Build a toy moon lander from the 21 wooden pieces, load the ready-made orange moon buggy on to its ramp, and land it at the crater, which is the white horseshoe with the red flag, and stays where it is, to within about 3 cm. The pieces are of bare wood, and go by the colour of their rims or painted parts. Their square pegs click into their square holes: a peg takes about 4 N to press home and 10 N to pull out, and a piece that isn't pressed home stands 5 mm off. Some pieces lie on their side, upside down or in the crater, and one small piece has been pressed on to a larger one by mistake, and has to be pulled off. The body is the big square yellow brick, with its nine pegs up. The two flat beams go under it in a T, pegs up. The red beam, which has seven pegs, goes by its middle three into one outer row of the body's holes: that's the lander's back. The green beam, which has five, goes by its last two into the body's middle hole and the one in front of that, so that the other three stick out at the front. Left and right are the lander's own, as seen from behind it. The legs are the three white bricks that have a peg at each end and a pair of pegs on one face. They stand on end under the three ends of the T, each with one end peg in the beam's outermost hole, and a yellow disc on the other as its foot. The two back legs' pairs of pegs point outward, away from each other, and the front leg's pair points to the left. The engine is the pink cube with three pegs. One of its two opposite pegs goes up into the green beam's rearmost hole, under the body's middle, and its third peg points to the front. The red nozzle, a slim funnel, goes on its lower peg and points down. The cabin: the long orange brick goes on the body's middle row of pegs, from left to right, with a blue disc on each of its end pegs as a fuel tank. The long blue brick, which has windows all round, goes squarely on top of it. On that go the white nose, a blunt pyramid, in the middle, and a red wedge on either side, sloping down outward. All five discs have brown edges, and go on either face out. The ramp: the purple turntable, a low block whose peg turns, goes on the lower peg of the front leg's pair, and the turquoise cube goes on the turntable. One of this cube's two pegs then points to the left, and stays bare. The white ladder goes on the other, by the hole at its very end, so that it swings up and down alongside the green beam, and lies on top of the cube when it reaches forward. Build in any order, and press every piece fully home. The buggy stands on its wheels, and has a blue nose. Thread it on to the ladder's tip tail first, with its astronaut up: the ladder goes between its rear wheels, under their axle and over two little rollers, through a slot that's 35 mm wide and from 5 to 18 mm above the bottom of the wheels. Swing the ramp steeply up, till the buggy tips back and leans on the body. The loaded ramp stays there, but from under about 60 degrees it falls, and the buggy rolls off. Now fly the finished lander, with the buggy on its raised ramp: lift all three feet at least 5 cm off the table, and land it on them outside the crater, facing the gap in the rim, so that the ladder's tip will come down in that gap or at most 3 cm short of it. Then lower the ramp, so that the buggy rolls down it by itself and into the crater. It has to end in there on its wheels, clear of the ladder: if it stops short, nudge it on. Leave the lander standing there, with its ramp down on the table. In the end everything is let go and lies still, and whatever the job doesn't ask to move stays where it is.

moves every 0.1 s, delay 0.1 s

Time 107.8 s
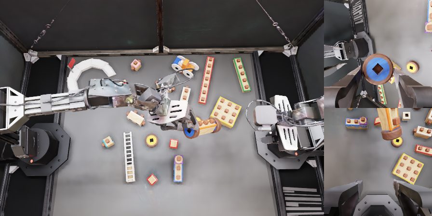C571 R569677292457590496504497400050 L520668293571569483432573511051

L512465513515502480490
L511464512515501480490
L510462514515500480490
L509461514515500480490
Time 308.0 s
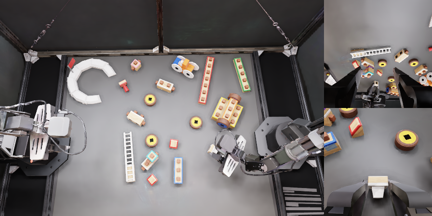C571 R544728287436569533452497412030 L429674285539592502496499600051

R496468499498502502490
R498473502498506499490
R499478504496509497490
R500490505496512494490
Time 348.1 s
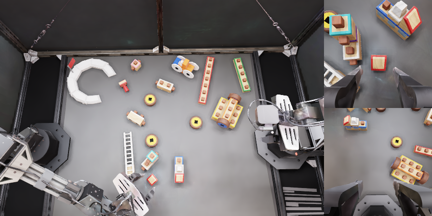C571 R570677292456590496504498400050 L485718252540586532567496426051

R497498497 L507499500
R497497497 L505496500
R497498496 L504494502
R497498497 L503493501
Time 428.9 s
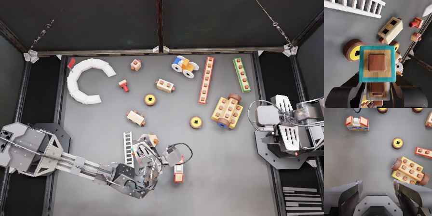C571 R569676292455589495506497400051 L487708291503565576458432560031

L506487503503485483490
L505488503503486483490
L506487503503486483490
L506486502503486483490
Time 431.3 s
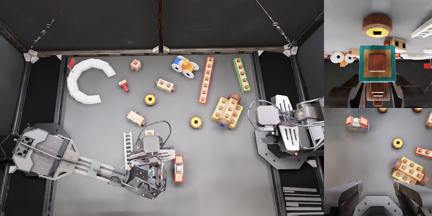C571 R569676292455589495506497400051 L486708296486552584401499484031

L501505500
L501505501
L501503500
hold
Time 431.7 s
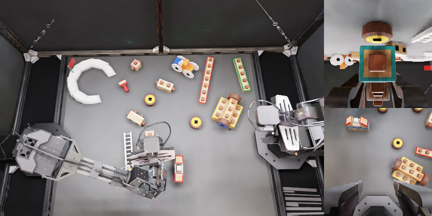C571 R569676292455589495506497400051 L486711296486552584401499484031

L501497500
L501497500
L501498500
L501498500
L501497500
L501497500
L501497500
L501497500
L501496499
L502497500
L501497500
L501497500
L501497500
L501497501
L502496499
L501497500
L502498497501502499490
L502499496
L503500495502503500490
L503500495502503500490
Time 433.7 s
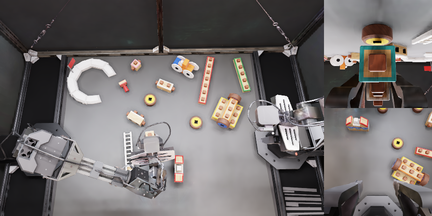C571 R569676292455589495506497400051 L486711296486552584401500484031

L503499495501503499490
L502498495
L502497496
L502496497
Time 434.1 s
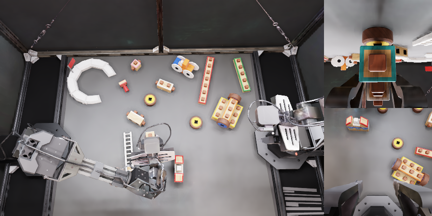C571 R569676292455589495506497400051 L486713295487552584401499485031

L502497497
L502496496
L501496496
L502496497
L502495497
L502496496
L502496496
L502496496
L501497496
L502495497
L501497495
L501499494
L501500495
L501504495
L502503496
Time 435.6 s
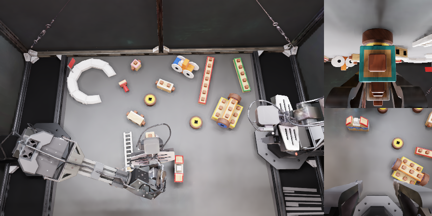C571 R569676292455589495506497400051 L486713295487552585401500485031

L501504495
L501502496
L501499496
L501497496
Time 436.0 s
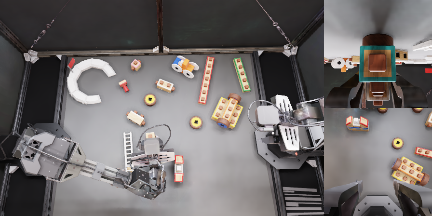C571 R569676292455589495506497400051 L486715295487552585401500485031

L501497496
L501498496
L501498496
L501498495
L500498496
L501497496
L501497496
L502497496
L502497496
L501498496
L501498496
L501497496
L501497497
L501497497
L501498497
L502498497
L502500498
L502500498
L502502498
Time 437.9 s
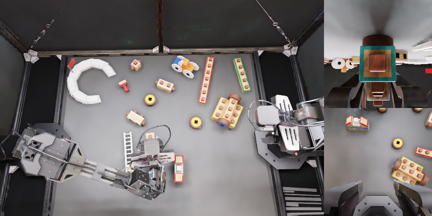C571 R569676292455589495506497400051 L486716295487552585401499486031

L501503496499501499490
L499505494498500500490
L497506495
L496506494498499501490
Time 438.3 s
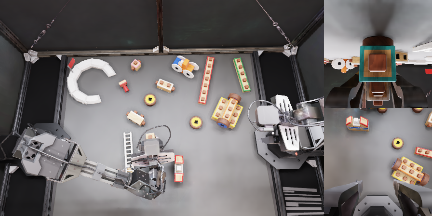C571 R569676292455589495506497400051 L486716295487552585401500485031

L496507494497499501490
L496508495497499501490
L497506496
L498505497
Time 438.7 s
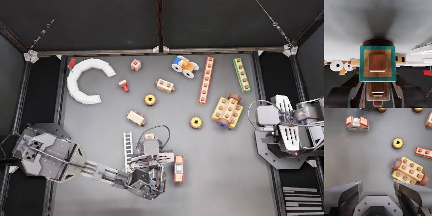C571 R569676292455589495506497400051 L486717294486553584401499484031

L499504497
L498505496
L498504496
L499504497
L498504497
L498505497
L498505497
L499505497
L499504496
L499505495
L498504497
L498505496
L499504496
R486504505501503502500 L499504496
R473509510501506503500 L499505496
R468510513502507503500 L498504497
R468512517502508504500 L499504497499500501521
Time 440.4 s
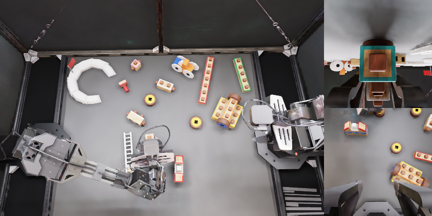C571 R563677293453588497503498400051 L486717294486553584401499484031

R467513519502508505500 L498505496499500501521
R466511520502508506500 L498505496498500501518
R466512522502508507500 L500500497
R467515523502508507500 L501499498
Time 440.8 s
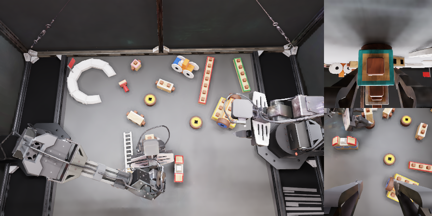C571 R551681298448585503495500400051 L485719293485555582401498484050

R469514524503508506500
R471514524503507506500 L503493492501501499500
R472515525503507507500 L504487486502502499500
R473514526502507507500 L507482482502502498500
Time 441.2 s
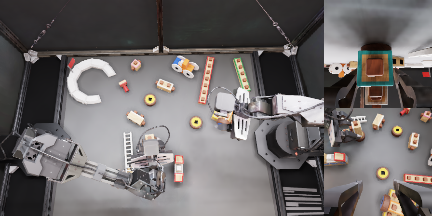C571 R539686306442581510487503401051 L485718293485554583401498483051

R474513527503507508500 L508475476
R474514529503507508500 L508468472499502498500
R477515528503506507500 L506467471497502498500
R478516530503506508500 L503468476496503500500
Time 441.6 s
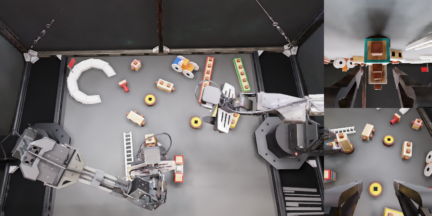C571 R528691314437576516480504402051 L487712286486553583401498485051

R479517531503506508500 L500467482495503502500
R480517530502506508500 L498470487494503503500
R482517530503505509500 L495472494492504504500
R484519530502505509500 L492473499491505505500
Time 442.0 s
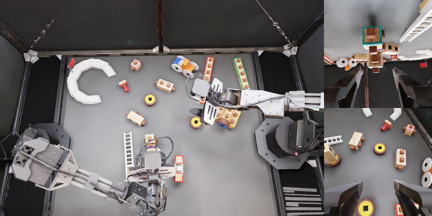C571 R520698324432570522474505403051 L486705281486557581401492488051

R486518530502505509500 L490475502491505506500
R488519531502505509500 L488478506491506507500
R490521530503504509500 L487477509490506506500
R492520529502504509500 L488479509490507506500
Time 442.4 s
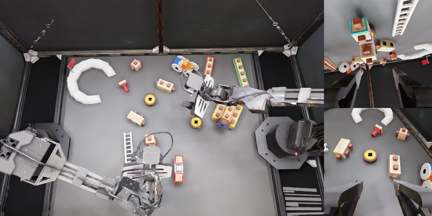C571 R513707334427563527469504405051 L482698281486565575402483497051

R494521528502504510500 L487479508490508506500
R496522528502503511500 L485479508490508506500
R498521527501503510500 L486481508491507505500
R491518527501503510500 L484480508490509505500
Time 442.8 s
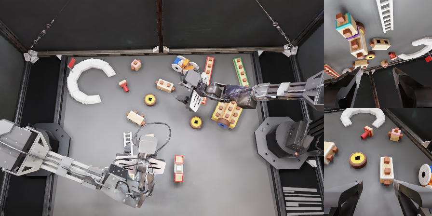C571 R510716344422555530465502406051 L478692283487572568404475509051

R485516526501503510500 L480479509489511506500
R484506520502502509500 L485482507491509504500
R491496512502501506500 L484483507490510504500
R496491506502501503500 L480483507489512505500
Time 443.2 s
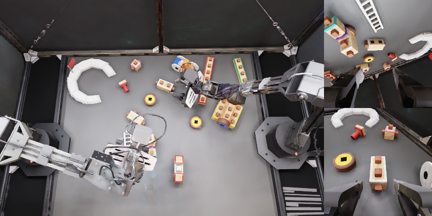C571 R506725351419549532463498407051 L472687286489579560408470524051

R498489504502500503500 L476481508488514504500
R498489503 L475482507487516503500
R499489503 L475484507488517503500
R499488504 L474485506488517502500
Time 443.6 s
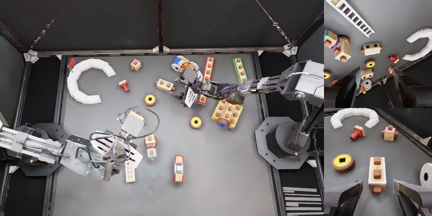C571 R505725351419549532463499407051 L463681288494587549416469545051

R499489503 L474486505489517501500
R500490503 L475488503489517500500
R498487503 L475489503490518499500
R499488503 L475491502490519499500
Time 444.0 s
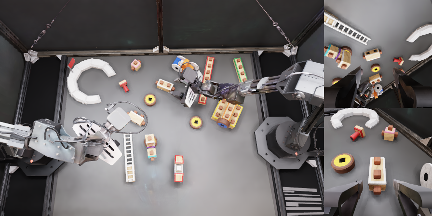C571 R505725351418548532463499407051 L454676289502593537429476566051

R499488503 L476493501492519498500
R499489502 L477494501492519497500
R498487503 L478496499493519496500
R499490503 L479497499494519496500
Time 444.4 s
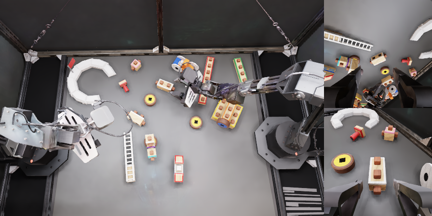C571 R505725351418548532463499407051 L445673289513596525447485583051

R499488504 L479498497495519495500
R499488504 L479499497495519494500
R499488503 L482501497496518494500
R500488503 L485502497497516494500
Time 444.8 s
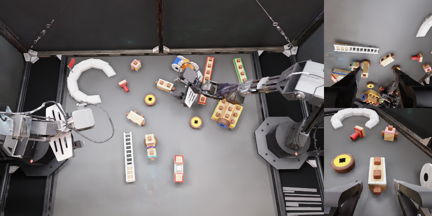C571 R505725351418548532463499407051 L437672288525596515468494595051

R500489503 L491502497498511496500
R499489503 L493502497499510496500
R500489503 L494502497500509496500
R499489503 L495502497499509496500
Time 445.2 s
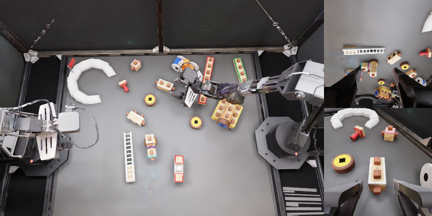C571 R505725351418548532463499407051 L432672287533594508482498598051

R499488502 L497503498499507498500
R499489503 L497503498500507497500
R499488503 L497503497500508497500
R500488503 L498502497500508497500
